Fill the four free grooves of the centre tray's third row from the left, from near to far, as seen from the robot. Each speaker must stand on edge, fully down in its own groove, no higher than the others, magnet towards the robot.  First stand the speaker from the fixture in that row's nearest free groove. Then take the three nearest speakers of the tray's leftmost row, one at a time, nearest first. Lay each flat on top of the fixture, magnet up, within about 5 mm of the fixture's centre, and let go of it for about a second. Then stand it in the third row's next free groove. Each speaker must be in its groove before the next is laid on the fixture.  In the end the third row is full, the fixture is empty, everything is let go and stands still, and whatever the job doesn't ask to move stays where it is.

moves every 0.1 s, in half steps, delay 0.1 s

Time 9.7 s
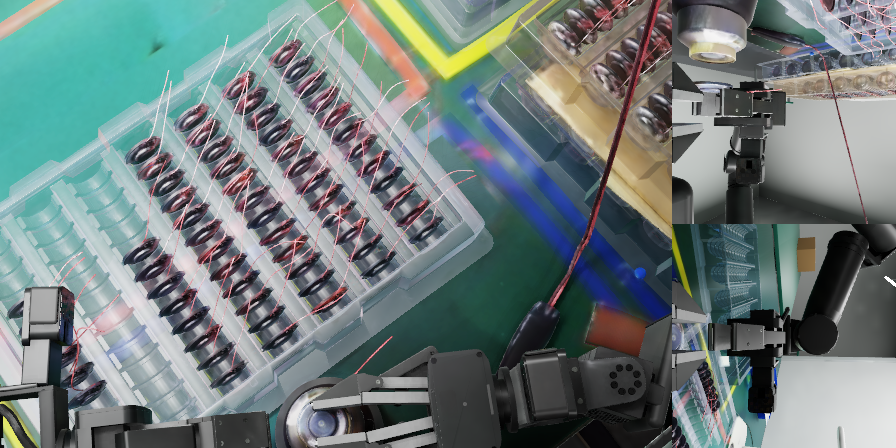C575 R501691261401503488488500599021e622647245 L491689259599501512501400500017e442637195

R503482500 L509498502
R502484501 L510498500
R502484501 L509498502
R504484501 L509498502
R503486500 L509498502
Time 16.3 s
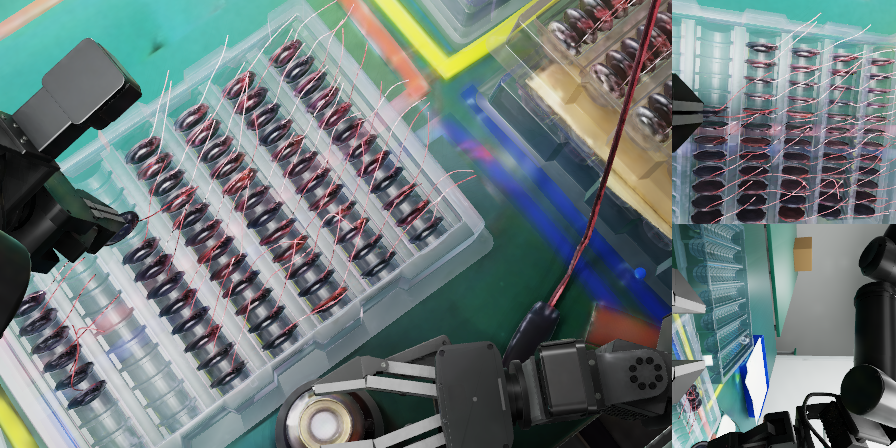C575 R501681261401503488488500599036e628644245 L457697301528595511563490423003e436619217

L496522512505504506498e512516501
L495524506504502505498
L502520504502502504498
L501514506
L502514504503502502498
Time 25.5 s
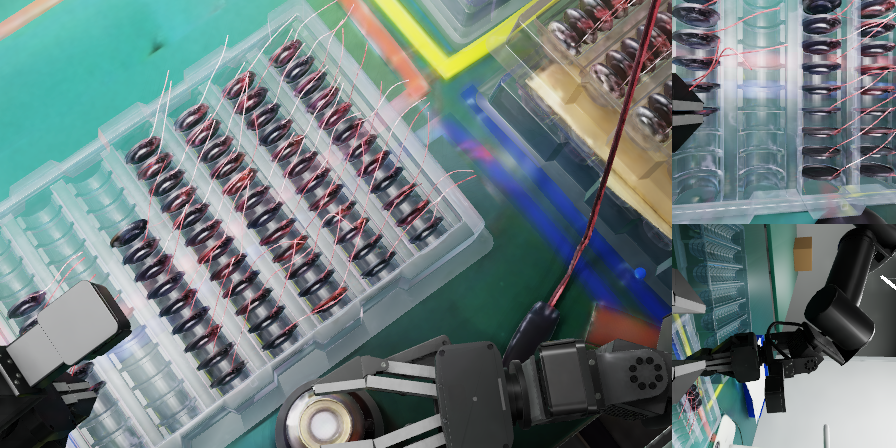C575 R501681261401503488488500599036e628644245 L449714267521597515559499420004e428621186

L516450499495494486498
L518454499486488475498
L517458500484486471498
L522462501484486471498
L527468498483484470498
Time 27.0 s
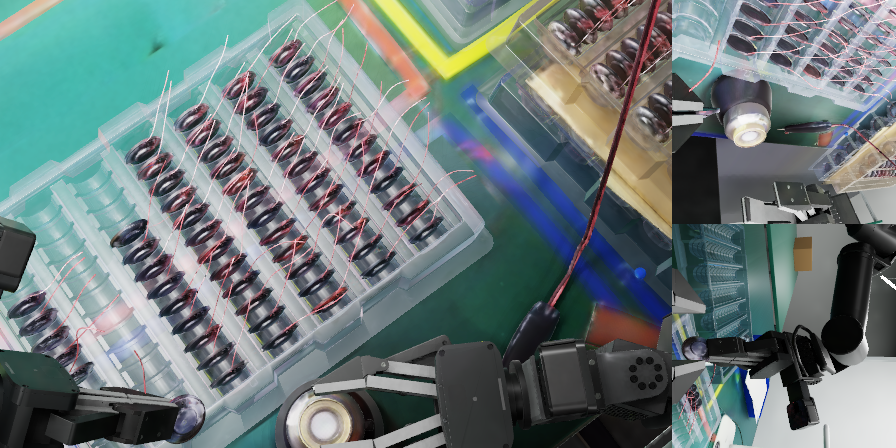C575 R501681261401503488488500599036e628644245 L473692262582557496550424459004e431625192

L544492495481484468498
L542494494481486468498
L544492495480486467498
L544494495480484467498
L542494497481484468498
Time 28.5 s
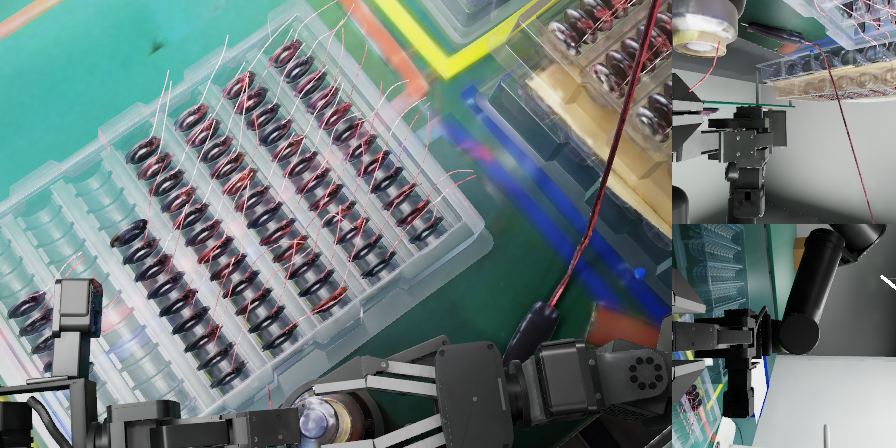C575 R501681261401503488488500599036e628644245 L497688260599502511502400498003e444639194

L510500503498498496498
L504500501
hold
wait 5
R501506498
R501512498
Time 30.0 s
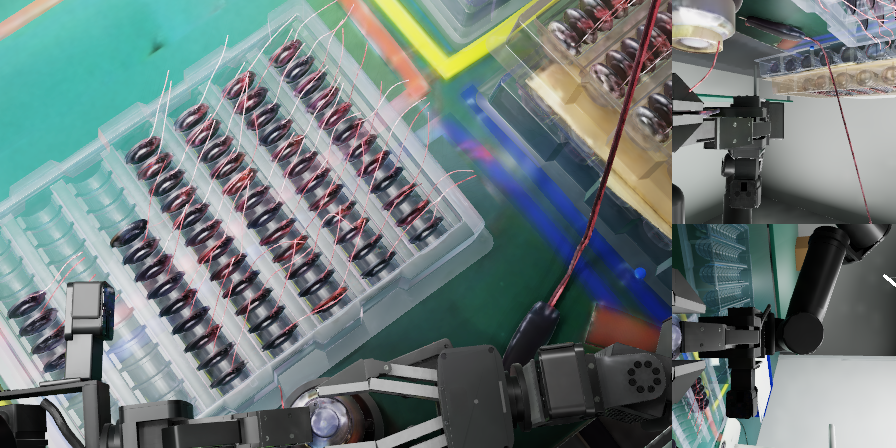C575 R502684261401504489489500599036e627644245 L499688260599500512500400500003e445640194

R497504498
hold
R497500500500498500463
R499500502500498500463
R499500502500500500475
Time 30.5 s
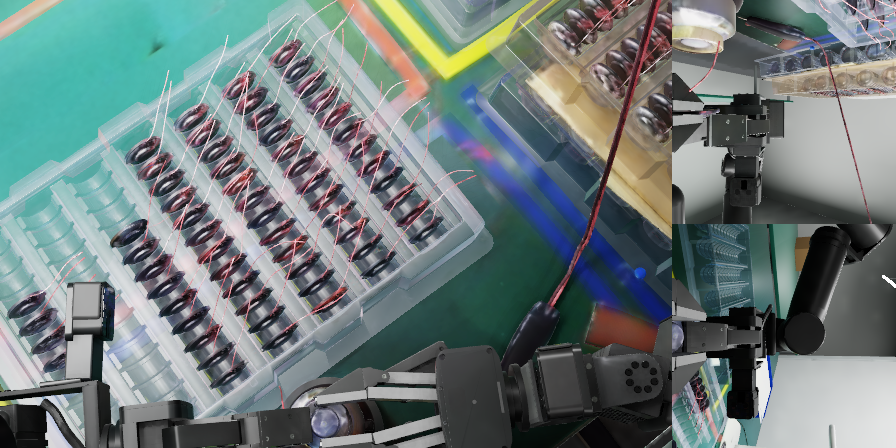C575 R502685261401503488488500599023e626645245 L499688260599500512500400500003e446640194

R500500500498500499479
R500500500498500499479
R502500501500500500479
R502502501
R500502500
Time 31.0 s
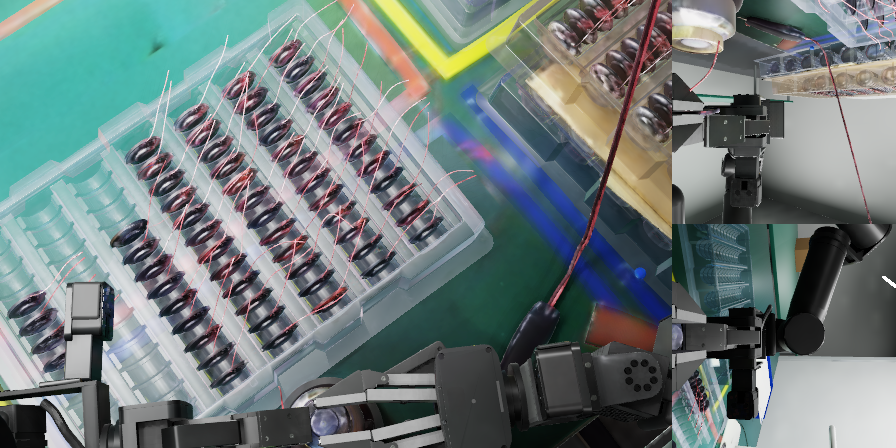C575 R502685261401503488488500599021e626645245 L499688260599500512500400500003e445640194

hold
hold
L500500500498500499514
L500500500498500499514
L500500500500500500511
hold
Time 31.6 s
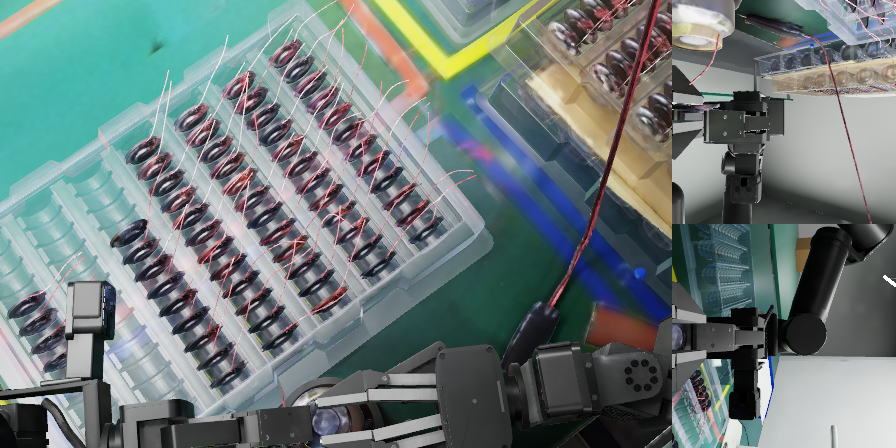C575 R502685261401504488488500599021e626645245 L499688261599499512499400500014e445640194

R499496502
R499496502
hold
L486502499
L472500497
R498508499 L472500497
R498518499 L481500498
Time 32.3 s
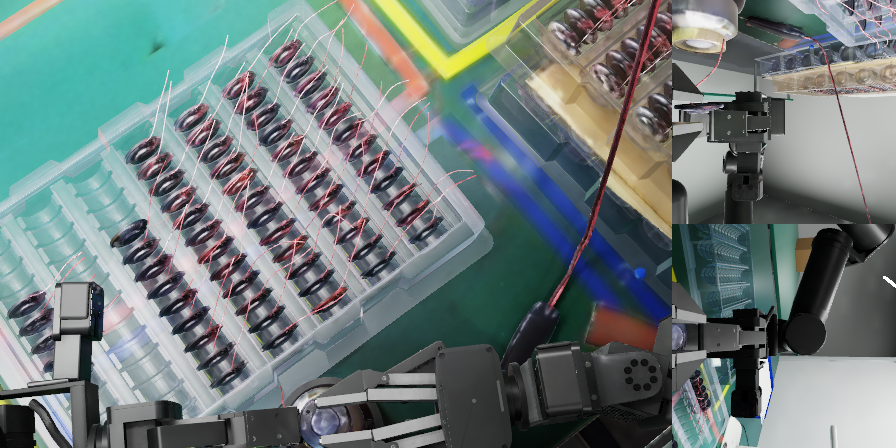C575 R502685261401503488488500599021e626645245 L496688260599499512499400499015e445639194

R500534497 L491500498
R500540497 L496502499
R498530499
R498524499
R498522499
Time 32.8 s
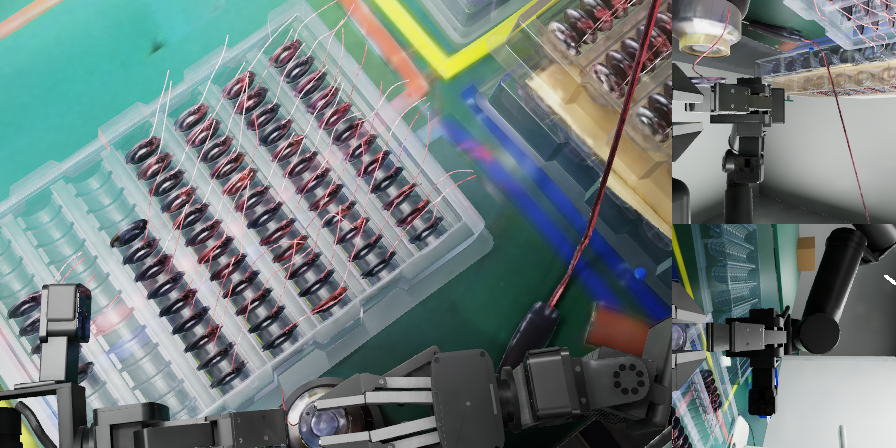C575 R502692261401503488488500599021e622647245 L494688260599500512500400500015e444639194

R500524497
R500516497
R500514497
R500514497
R500514497
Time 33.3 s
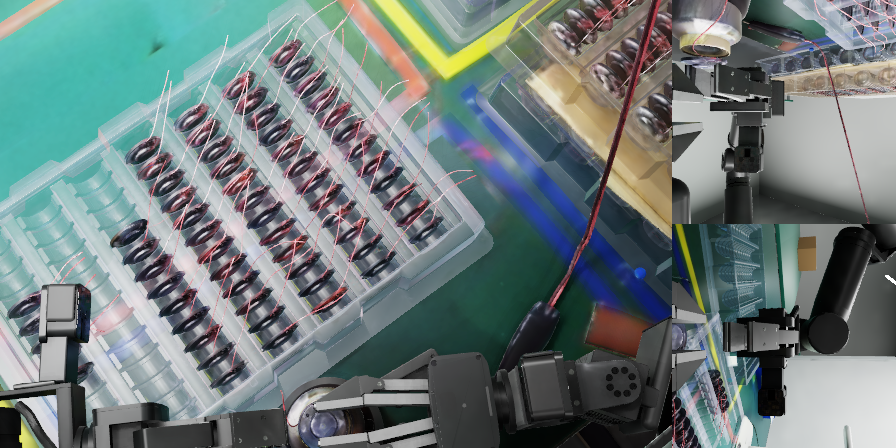C575 R502696261401503488488500599021e619649246 L494688260599500512500400500015e444639194

R500512497
R500510500 Le492492504
R501506498 Le492492504
R501506498
R501506498500500497525
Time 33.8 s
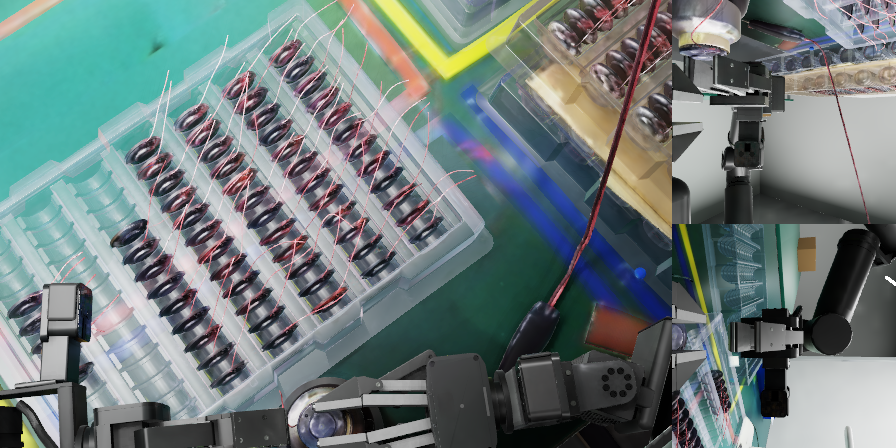C575 R501698261401503488488500599021e618650246 L494688260599500512500400499015e443638195

R501506498500500497525
R501504498501500498521
R501500498500500500506
hold
hold
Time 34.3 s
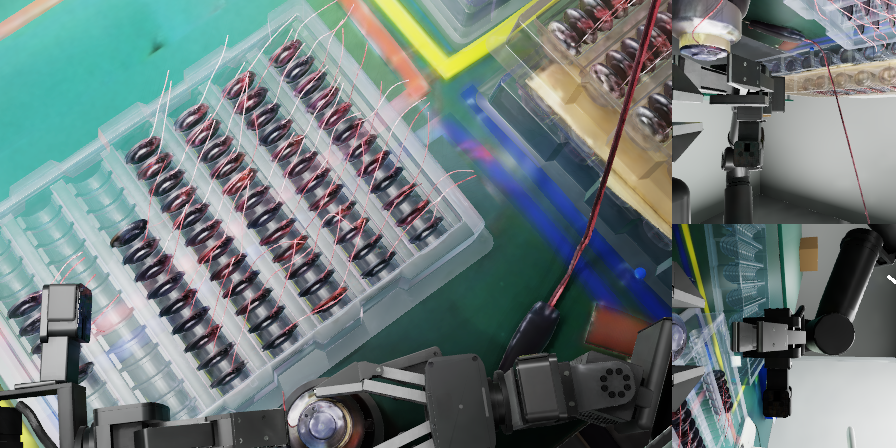C575 R501698261401504488488500599044e618650246 L494688260599500512500400500015e443638195

hold
hold
hold
R500498503
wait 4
R500502500500500500488
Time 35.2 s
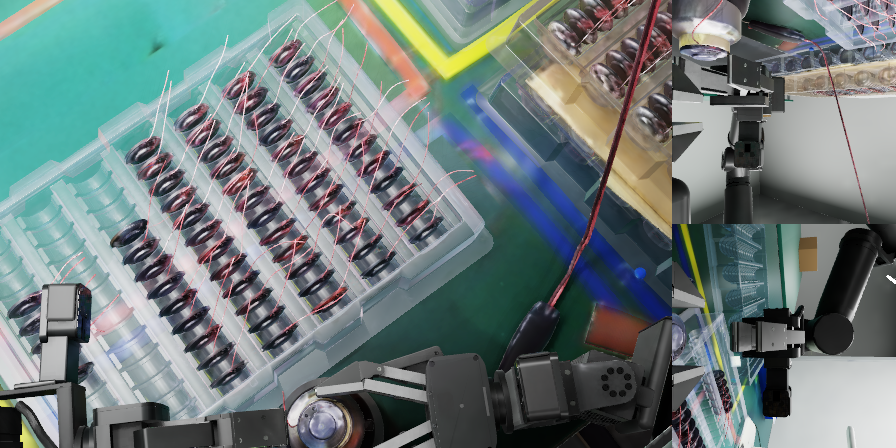C575 R501698261401503488488500599044e618650246 L494688260599500512500400500015e443638195

R500502500500500500488
R500502500500500500491
R499502502
hold
hold
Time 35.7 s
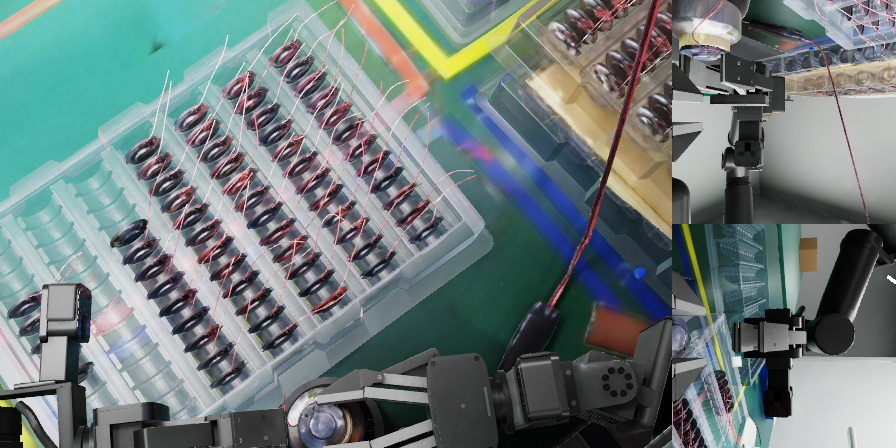C575 R502698261401504488488500599033e618650246 L494688260599500512500400500015e443638195

R498502499500500500467
R498502499500500500467
R501504498501500498478
R500504500501500498479
R500504500500500497479
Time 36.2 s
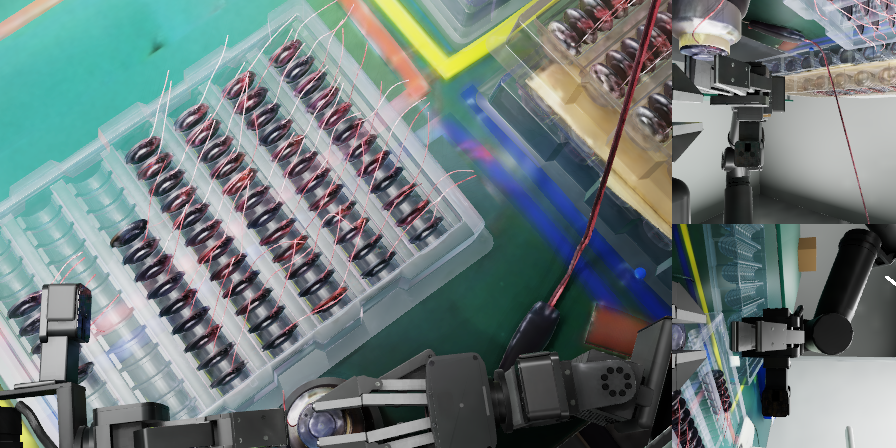C575 R501698261401503488488500599021e618650246 L494688260599500512500400500015e443638195

R501492498
R503482500
R504466501
R504462501
R504462501
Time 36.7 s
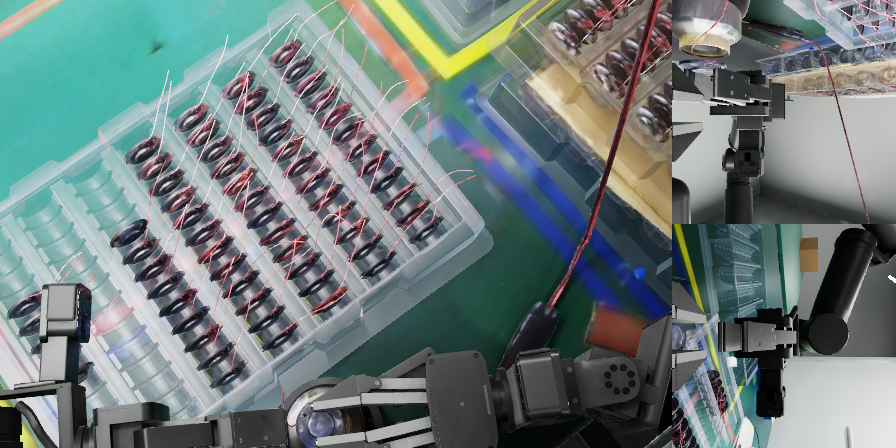C575 R501694261401504488488500599021e621648246 L494688260599500512500400500015e443638195

R504470501
R504480501
R504486501
R503486502
R502484501
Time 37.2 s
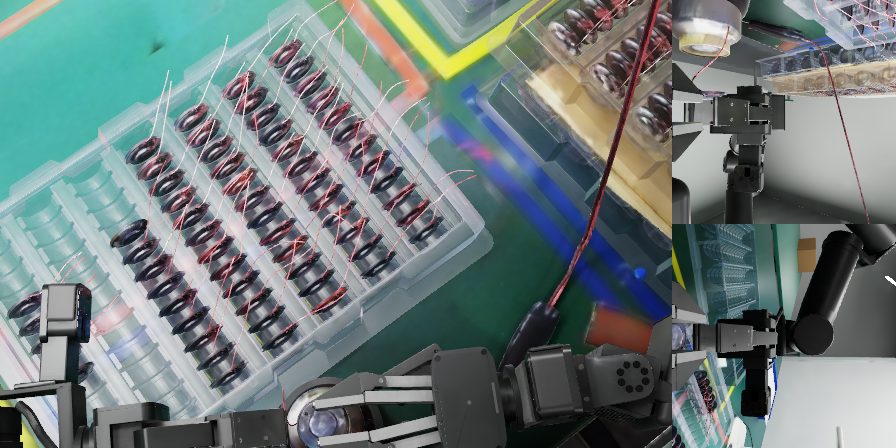C575 R502688261401504488488500599021e625646245 L494688260599500512500400500015e443638195

R502486501
R502486501
R503486502
R503490502
R503496502
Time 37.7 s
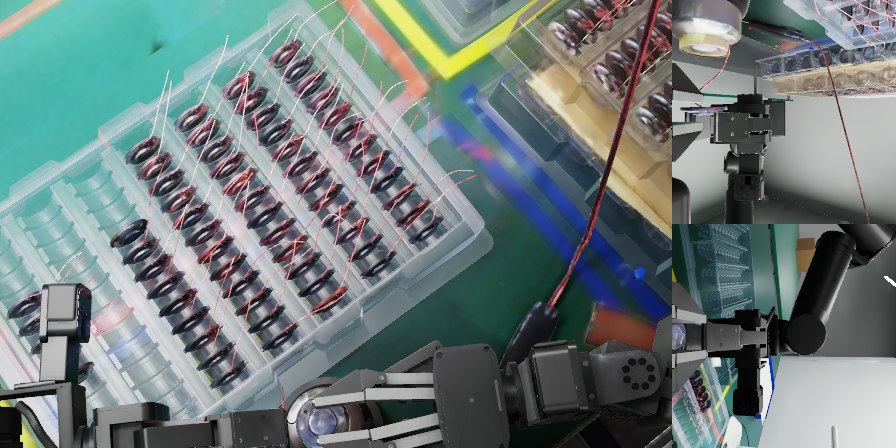C575 R502685261401504488488500599021e626645245 L494688260599500512500400500015e443638195

hold
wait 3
L509500502
L515500504
L518498503
L519498502
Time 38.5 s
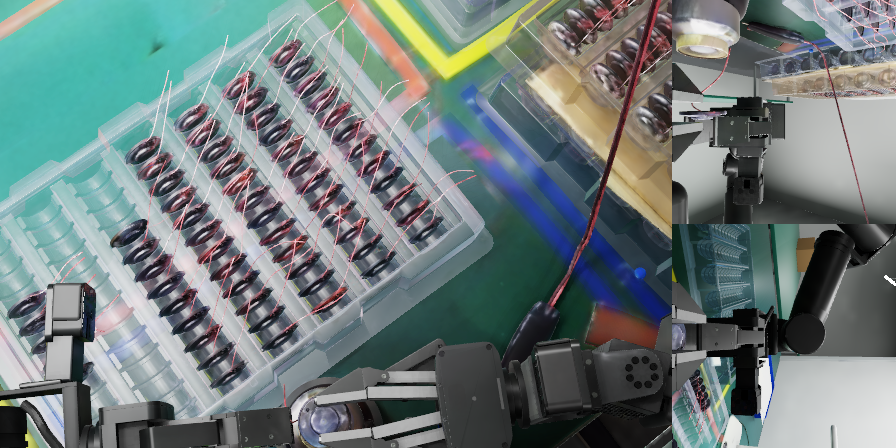C575 R502685261401504488488500599021e627644245 L496689260599500512500400500015e443638195

L514498501
L513498502
L515498504
L512498501
L506498499
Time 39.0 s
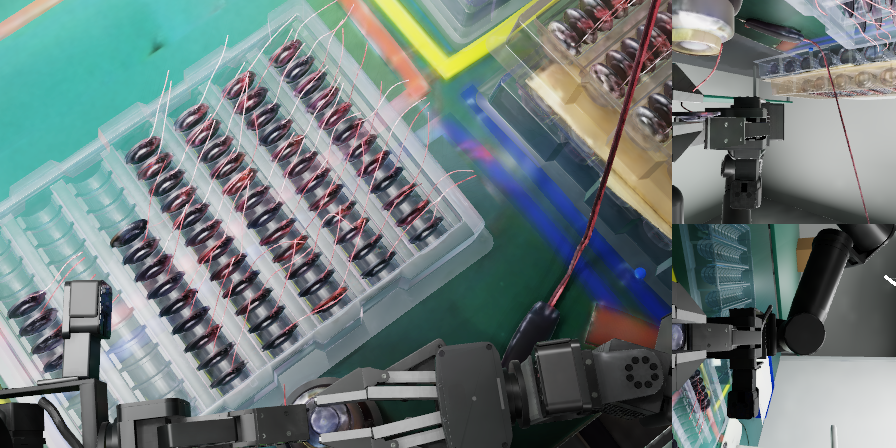C575 R502685261401504488488500599021e627644245 L498689261599500512500400500015e444639195

L500498500498500499485
L500498500498500499485
L499498502500500500492
hold
hold
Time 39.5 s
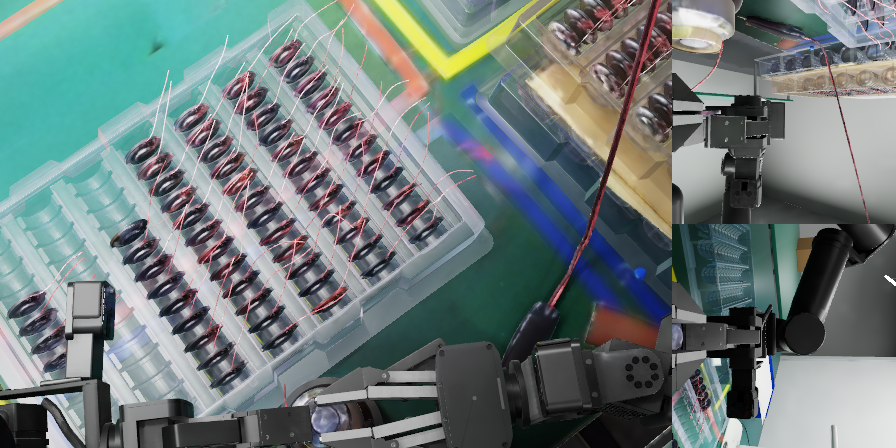C575 R502685261401504488488500599021e627644245 L499688261599500512500400500003e444639195

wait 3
R500498497502500501516
R500500497502500501516
R500500497500500500514
R500504500498500499505
hold
hold
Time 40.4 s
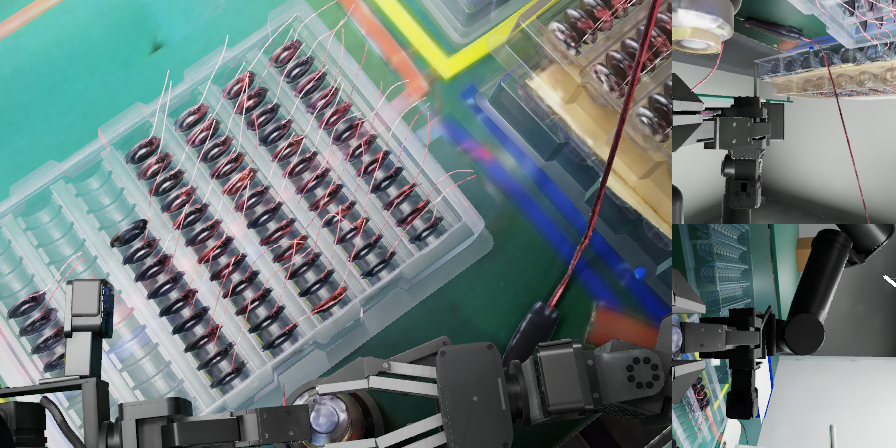C575 R502684261401504488488500599036e627644245 L499688261599500512500400500003e444639195

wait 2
R500490500 L490500500
R500482500 L478500499500502503498
R500480500 L460502507510508517498
R502486501 L448500516518512529498
R503494502 L445494526520514533498
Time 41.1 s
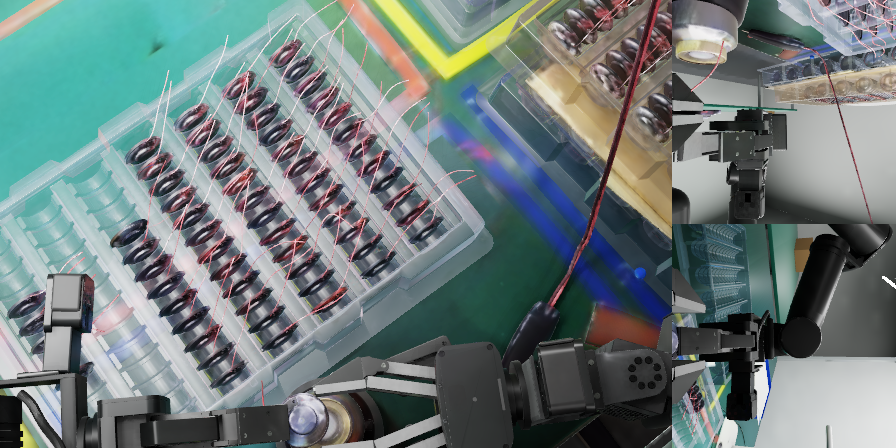C575 R502681261401504488488500599036e628644245 L493689261599507509507400496003e442637196

L449494532520516533498
L452496537520516533498
L454496541520516533498
L458496543520516533498
L461496546520516533498
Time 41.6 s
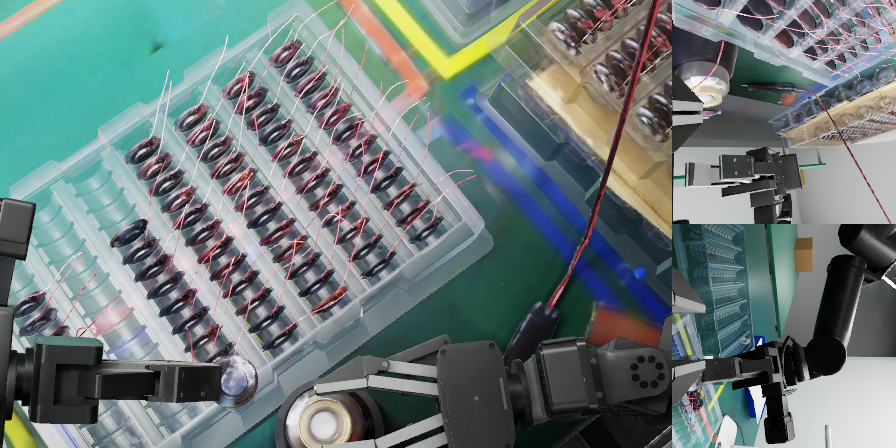C575 R502681261401504488488500599036e628643245 L480689270594535500534409477003e437629203

L462498547520516533498
L464498548520516533498
L466500549520516533498
L466502549520516533498
L467504550520516533498
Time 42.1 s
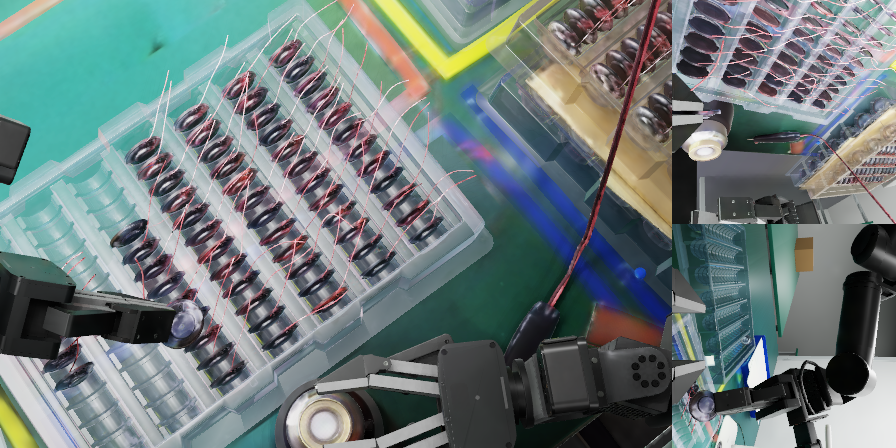C575 R502681261401504488488500599036e628643245 L470690281579561497554428456003e435622210

L467504550520516533498
L470506550520516533498
L470510550520514533498
L470512550519514532498
L471516548518516533498
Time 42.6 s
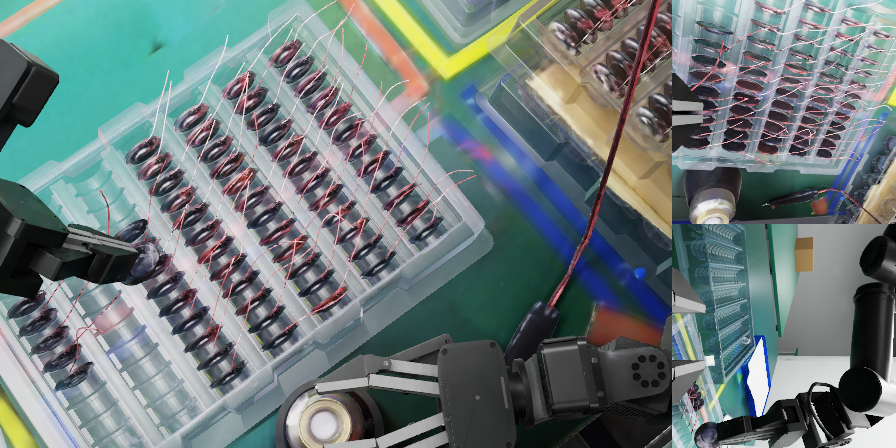C575 R502681261401504488488500599036e628643245 L461693294557582501564456438003e435618217

L474522548518516533498
L478526546519516532498e517508518
L480534540519514532498e517514510
L489538532517512528498
L495528516510510517498
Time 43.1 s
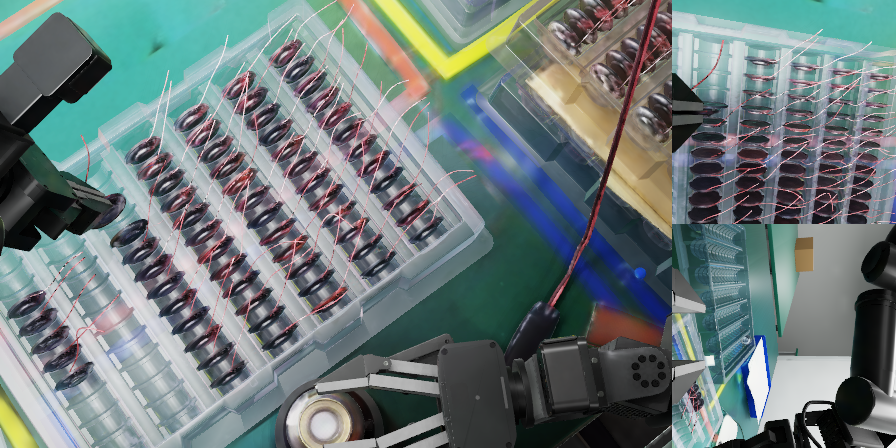C575 R502681261401504488488500599036e628643245 L454699305531594511564487424003e438619221

L500528507506506509498
L496530505504504508498
L500530500502504507498
L502524501
L502520501500502503498
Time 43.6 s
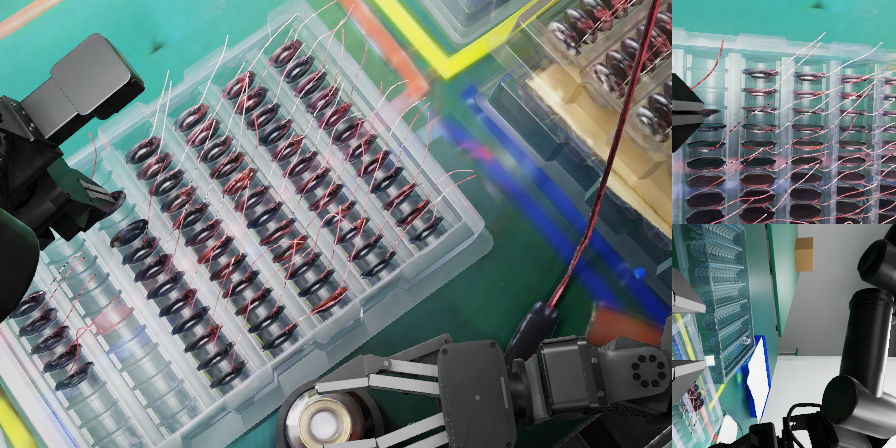C575 R502681261401504488488500599036e628643245 L453705308524596514561496421003e440621222

L499516502502502504498
L502514501
L500516500
L500516500500502503498
L500512500
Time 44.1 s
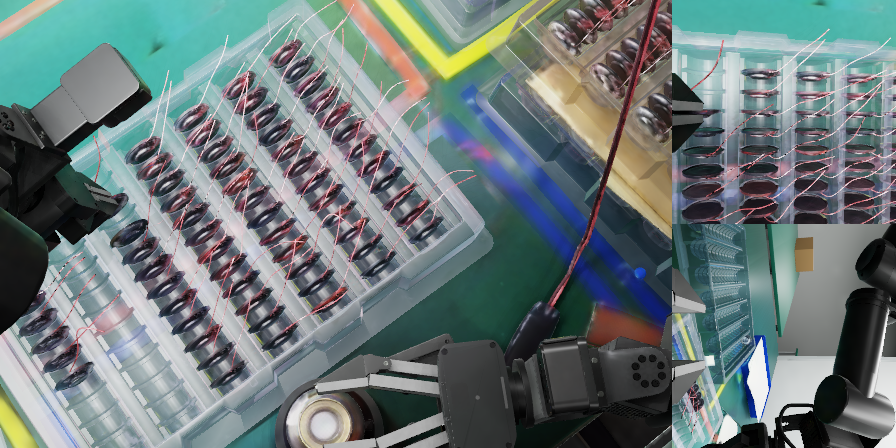C575 R502681261401504488488500599036e628643245 L453709308522596515560499420003e442622223

L503508500
L502504501
hold
hold
hold
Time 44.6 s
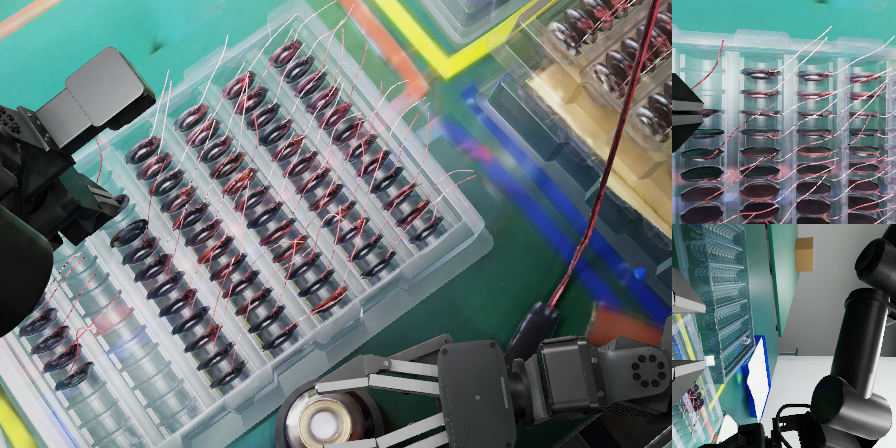C575 R502681261401504488488500599036e628643245 L453710308521597515560499420003e442623223

hold
L501506498
L501512498
L504516498502500501498
L504514498
L504512498
L500510500
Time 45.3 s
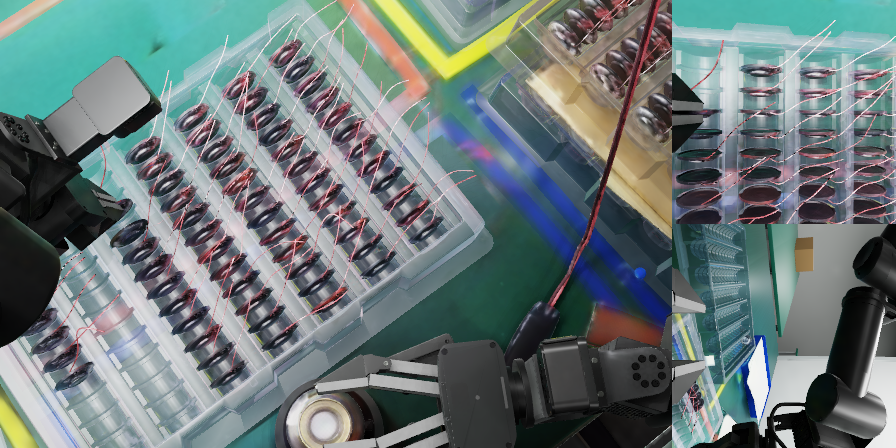C575 R502681261401504488488500599036e628643245 L453713308521597516560500420003e443624223

L500512500
L500512500
L501512498
L501512498
L500512500
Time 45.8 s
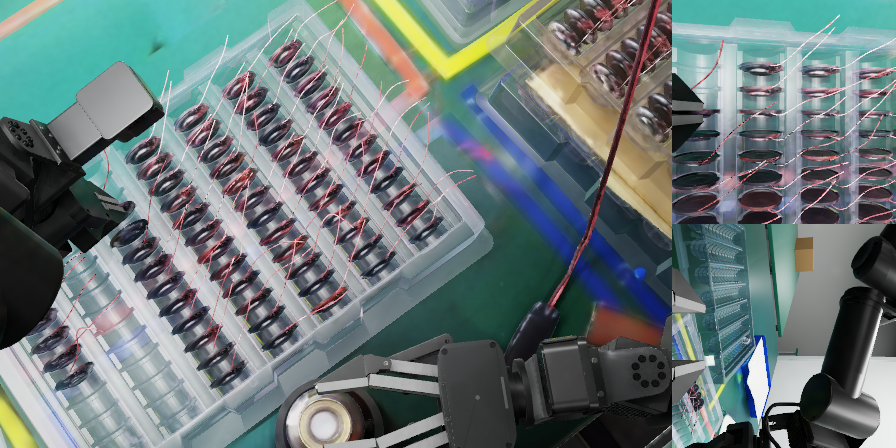C575 R502681261401504488488500599036e628643245 L453715308521597516560500420003e444625223

L500508500
hold
hold
hold
L500500500500500500514
L500500500500500500512
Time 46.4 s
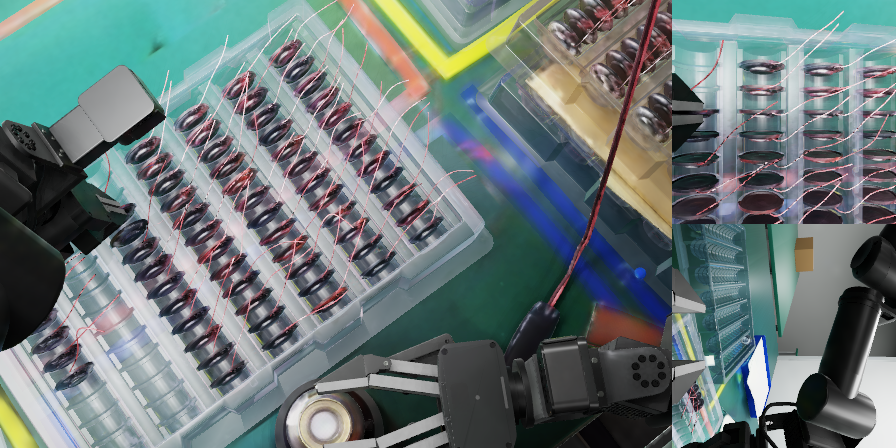C575 R502681261401504488488500599036e628643245 L453717308521597516560500420004e445625224

L500500500500500500509
hold
hold
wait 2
L501490496
L500478493
